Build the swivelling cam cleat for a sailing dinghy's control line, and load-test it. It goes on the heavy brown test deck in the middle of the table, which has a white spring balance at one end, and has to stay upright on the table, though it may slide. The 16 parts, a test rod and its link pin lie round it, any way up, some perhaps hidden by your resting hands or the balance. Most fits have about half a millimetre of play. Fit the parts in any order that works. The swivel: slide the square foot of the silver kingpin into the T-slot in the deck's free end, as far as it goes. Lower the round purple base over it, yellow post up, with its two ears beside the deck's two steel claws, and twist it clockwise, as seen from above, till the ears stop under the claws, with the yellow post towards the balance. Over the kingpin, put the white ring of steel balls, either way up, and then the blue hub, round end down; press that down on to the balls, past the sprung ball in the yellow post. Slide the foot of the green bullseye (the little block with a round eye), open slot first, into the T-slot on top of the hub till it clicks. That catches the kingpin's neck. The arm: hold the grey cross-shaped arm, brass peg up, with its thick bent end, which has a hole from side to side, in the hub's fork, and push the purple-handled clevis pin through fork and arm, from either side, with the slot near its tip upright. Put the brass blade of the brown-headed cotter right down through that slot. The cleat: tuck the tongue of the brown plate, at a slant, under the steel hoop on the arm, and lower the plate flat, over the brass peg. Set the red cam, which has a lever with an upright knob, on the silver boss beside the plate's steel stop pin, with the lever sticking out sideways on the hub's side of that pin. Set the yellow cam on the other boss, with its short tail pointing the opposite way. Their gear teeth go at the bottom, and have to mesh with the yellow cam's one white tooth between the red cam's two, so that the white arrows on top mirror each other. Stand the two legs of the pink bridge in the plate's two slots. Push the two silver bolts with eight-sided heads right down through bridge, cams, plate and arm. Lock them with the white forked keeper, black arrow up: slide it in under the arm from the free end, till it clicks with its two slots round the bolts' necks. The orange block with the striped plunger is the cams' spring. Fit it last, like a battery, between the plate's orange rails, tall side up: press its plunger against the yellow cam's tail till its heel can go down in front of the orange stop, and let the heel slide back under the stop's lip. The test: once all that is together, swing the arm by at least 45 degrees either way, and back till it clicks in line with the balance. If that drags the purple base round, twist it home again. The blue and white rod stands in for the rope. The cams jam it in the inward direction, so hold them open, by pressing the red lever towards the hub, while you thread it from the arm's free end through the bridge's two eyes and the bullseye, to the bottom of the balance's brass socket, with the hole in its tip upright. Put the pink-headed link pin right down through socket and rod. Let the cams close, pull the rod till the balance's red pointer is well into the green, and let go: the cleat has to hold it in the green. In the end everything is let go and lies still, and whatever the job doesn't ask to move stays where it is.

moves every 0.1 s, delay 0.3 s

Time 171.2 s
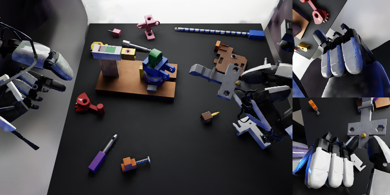C555 R538588315467567567547450573016 L456589321577543547448585507034

L505500480486491490500
L506499481486491490500
L506498481486491490500
L507497481486491490500
L507497482486491490500
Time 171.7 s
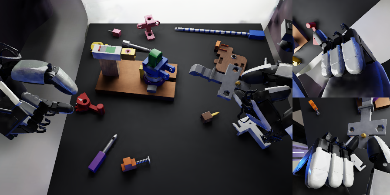C555 R538588315467567567547450573016 L461589310578539549469592477034

L508496482486491490500
L509495482486491490500
L508494484486491491500
L508494485486491491500
L508495486485491491500
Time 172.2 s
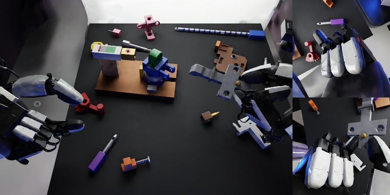C555 R538588315467567567547450573016 L466586302578535552489589455034

L508495487485491491500
L506495488485490491500
L506496489486490492500
L505497490485490493500
L505497491485490493500
